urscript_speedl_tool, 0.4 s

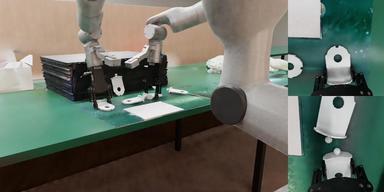R 30 261 1049, -8 99 -7, -71 0 70, 51. L -156 257 911, 17 97 -19, -75 0 -67, 52. Camera 276, 0 25 97, 100 0 0

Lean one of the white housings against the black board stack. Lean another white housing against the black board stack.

speedl(in_tool([0.006, -0.001, -0.039, 0.00, 0.00, 0.00]), a=5) # right
rq_move(217) # right
speedl(in_tool([0.012, 0.000, -0.038, 0.00, 0.00, -0.01]), a=5) # left
rq_move(216) # left
